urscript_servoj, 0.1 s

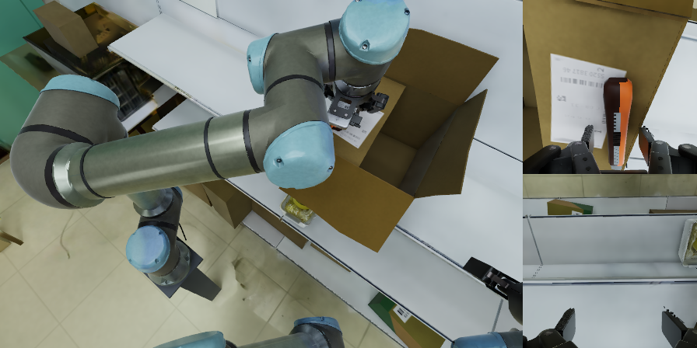R joints 45 -127 110 -96 -70 -40, 376 -366 635, 48 0 -88, 1 100 1, 87. L joints 38 -92 74 -86 -64 -60, 516 55 724, 49 11 -87, -21 98 1, 51. Camera 51 -58 1172, 39 30 -87, 61 -79 0
servoj([0.7847, -2.2110, 1.9271, -1.6693, -1.2260, -0.6931]) # right
rq_move(1) # right
servoj([0.6601, -1.6105, 1.2854, -1.5068, -1.1085, -1.0409]) # left
rq_move(107) # left

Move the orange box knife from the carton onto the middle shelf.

servoj([0.6651, -1.6111, 1.2956, -1.5183, -1.1103, -1.0347]) # left
rq_move(109) # left
